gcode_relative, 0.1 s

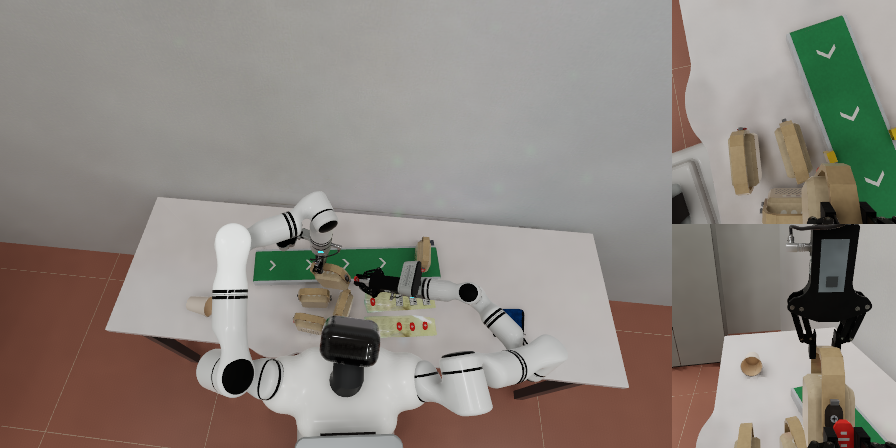R 313 -41 280, 28 87 -41, 95 -31 1, 17. L 348 74 305, 3 6 -100, 95 -30 1, 22. Camera -120 2 1398, 49 2 -87, 1 -100 -2

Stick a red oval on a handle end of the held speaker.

T1 G91 G1 X0.5 Y3.0 Z-0.1 A0.0 B0.0 C0.0 S2.9
T2 G91 G1 X0.0 Y0.0 Z0.0 A0.0 B0.0 C0.0 S0.0
